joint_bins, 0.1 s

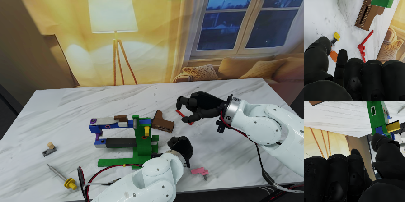R joints -71 -32 57 -107 -22 -21 5, 454 -116 273, -9 83 -55, -92 -29 -28, 31, tips 12 -124 204, 25 -151 201, -1 -111 118, 8 -116 107, 22 -114 97. L joints -107 80 151 -96 121 -12 -37, 404 -101 97, 29 12 -95, 77 -62 16, 22, tips -11 141 196, -2 160 189, -10 125 107, -2 127 93, 8 125 80. Camera 77 -4 704, 72 -1 -70, -4 -100 -2

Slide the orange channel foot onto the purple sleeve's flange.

128 128 128 128 128 128 128 92 128 128 128 128 128 128 128 128 128 128 128 128 128 128 128 126 135 128 137 132 124 129 65 128 128 128 128 128 128 128 128 128 128 128 128 128 128 128
